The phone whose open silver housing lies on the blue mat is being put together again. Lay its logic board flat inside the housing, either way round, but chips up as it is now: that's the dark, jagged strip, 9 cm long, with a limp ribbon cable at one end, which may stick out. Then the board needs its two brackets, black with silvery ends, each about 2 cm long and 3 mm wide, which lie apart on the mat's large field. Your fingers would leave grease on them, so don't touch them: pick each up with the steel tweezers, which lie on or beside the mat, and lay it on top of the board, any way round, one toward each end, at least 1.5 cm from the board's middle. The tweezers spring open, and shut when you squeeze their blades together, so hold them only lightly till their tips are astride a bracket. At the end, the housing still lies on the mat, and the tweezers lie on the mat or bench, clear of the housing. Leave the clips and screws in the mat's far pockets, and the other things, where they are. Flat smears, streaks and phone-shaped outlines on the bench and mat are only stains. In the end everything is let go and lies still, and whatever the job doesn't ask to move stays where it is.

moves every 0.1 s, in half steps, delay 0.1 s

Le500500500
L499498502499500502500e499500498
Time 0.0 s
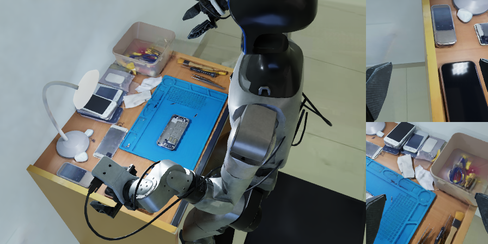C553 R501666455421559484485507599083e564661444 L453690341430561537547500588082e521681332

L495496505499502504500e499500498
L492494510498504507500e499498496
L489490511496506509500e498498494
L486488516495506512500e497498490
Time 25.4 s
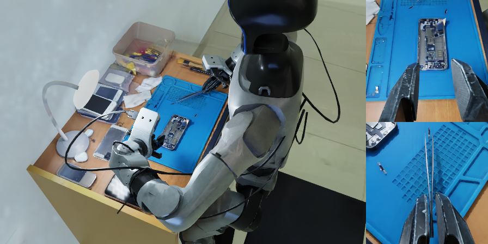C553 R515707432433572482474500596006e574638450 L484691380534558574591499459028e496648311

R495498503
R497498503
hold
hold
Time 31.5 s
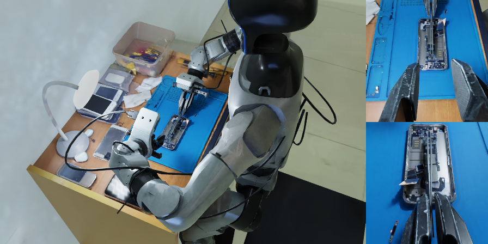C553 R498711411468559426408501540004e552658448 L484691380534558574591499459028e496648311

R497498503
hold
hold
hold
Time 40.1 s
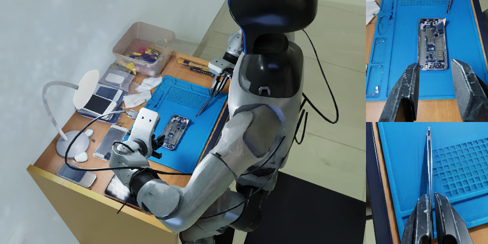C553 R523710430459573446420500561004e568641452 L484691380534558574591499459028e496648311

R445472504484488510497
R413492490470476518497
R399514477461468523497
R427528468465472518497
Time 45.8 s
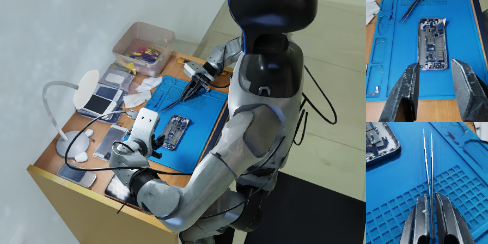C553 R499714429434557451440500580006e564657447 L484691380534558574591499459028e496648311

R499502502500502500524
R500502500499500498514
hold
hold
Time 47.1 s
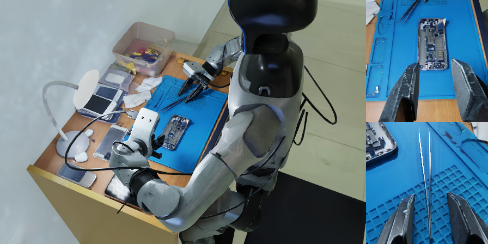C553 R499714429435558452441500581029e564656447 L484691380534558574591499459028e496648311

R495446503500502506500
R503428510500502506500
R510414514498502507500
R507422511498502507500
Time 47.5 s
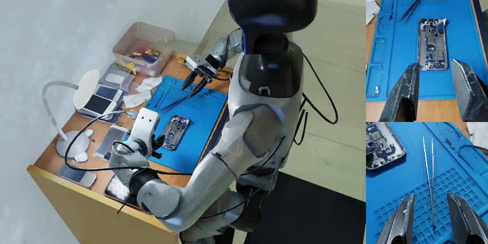C553 R503707431436560452441501581029e566649450 L484691380534558574591499459028e496648311

R497436505496502509500
R488458503497500511500
R488474503499500511500
R488484503498500509500
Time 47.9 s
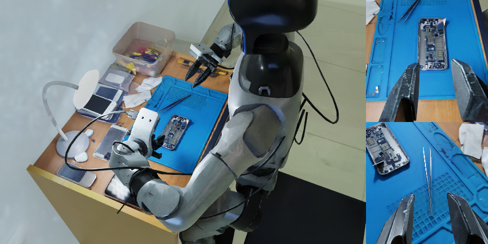C553 R504699432435559452441501581029e568640452 L484691380534558574591499459028e496648311

R490488503500502506500
R491490505
R491490505
R494492502
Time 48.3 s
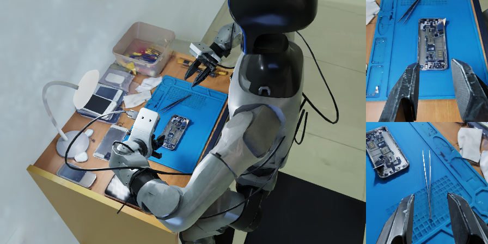C553 R504698432434558452441501581029e568640452 L484691380534558574591499459028e496648311

R496494501
hold
hold
hold
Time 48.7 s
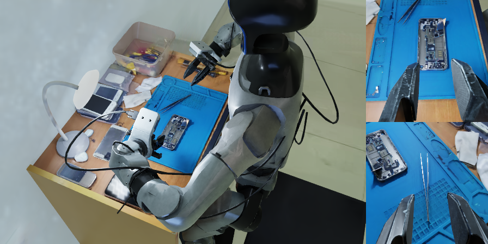C553 R503697432433557452442500581029e568640452 L484691380534558574591499459028e496648311

hold
hold
hold
hold
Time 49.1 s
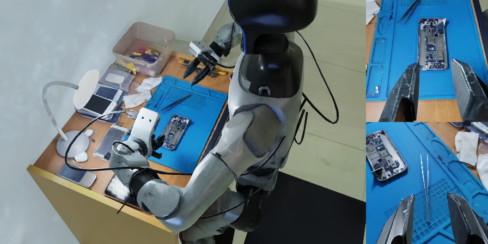C553 R503697432433557452442500581029e568640452 L484691380534558574591499459028e496648311

hold
hold
hold
hold
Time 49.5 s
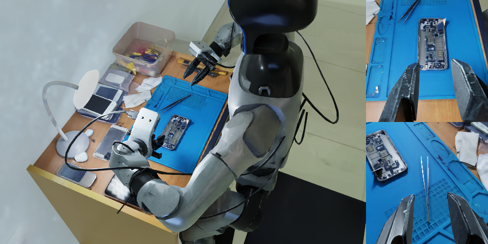C553 R503697432433557452442500581029e568640452 L484691380534558574591499459028e496648311

hold
hold
hold
hold
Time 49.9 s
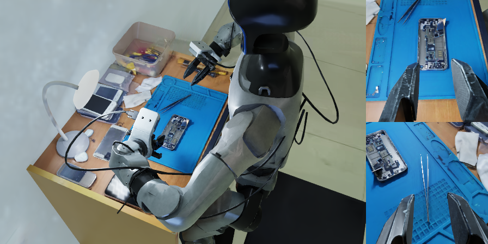C553 R503697432433557452442500581029e568640452 L484691380534558574591499459028e496648311

done
